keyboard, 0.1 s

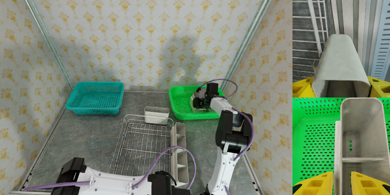R 330 713 636, -10 77 63, 100 8 5, 21. L 4 693 114, -14 98 14, -11 12 -99, 52. Camera 810, 0 72 70, 100 0 0

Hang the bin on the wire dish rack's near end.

R> s1 L> f1 x40
